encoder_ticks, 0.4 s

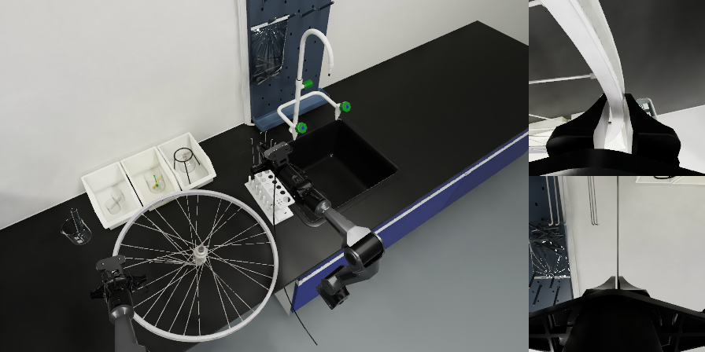R joints 2 78 -61 -1 -9 0, 436 -295 365, 100 3 1, -3 100 0, 3. L joints -5 87 -58 15 35 -6, 377 304 133, 61 7 -79, 13 97 19, 14. Camera -236 142 1235, 51 -34 -79, -56 -83 0
2074,2938,1350,2039,1943,2053,3,1989,3041,1390,2221,2451,1978,14

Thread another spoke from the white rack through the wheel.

2175,2918,1357,2036,1959,2062,0,1989,3041,1390,2221,2451,1978,9
